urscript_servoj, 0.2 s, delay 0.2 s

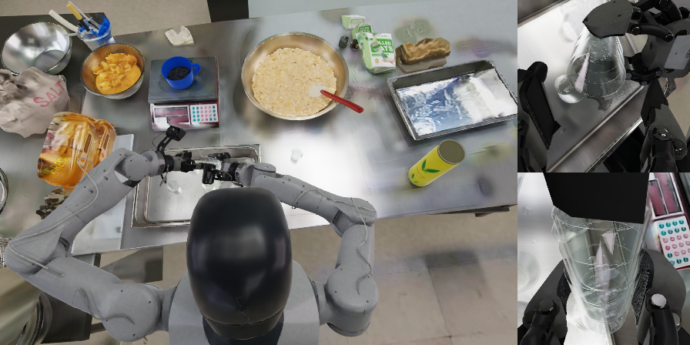R joints -26 -67 13 -90 -64 -9 23, 488 133 161, 46 78 -41, 82 -21 53, 51. L joints -11 -24 12 -102 -27 -4 -41, 464 174 220, 30 -64 -70, -48 -74 47, 70. Camera 29 -46 1209, 36 0 -93, -4 -100 -2
servoj([-0.4461, -1.1666, 0.2186, -1.5791, -1.1160, -0.1651, 0.4065]) # right
rq_move(148) # right
servoj([-0.1845, -0.4171, 0.2070, -1.7808, -0.4774, -0.0754, -0.7204]) # left
rq_move(108) # left

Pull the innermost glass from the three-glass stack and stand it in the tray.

rq_move(233) # right
servoj([-0.1392, -0.5076, 0.2249, -1.7313, -0.4605, -0.0600, -0.6572]) # left
rq_move(115) # left
